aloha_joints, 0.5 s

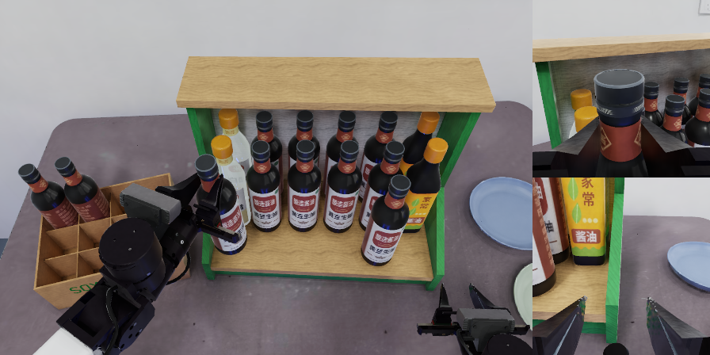R joints 3 31 6 12 4 0, 275 -297 136, 97 -1 -26, -1 -100 0, 46. L joints -31 64 55 9 -8 0, 358 122 364, 92 -39 -3, -39 -92 1, 28. Camera -21 3 871, 60 5 -80, 2 -100 -5
[-0.538, 1.110, 0.959, 0.149, -0.132, 0.006, 0.32, 0.050, 0.546, 0.099, 0.205, 0.068, 0.005, 0.53]

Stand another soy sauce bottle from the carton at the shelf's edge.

[-0.636, 1.453, 1.087, 0.325, 0.308, 0.044, 0.11, 0.050, 0.546, 0.099, 0.205, 0.068, 0.005, 0.53]
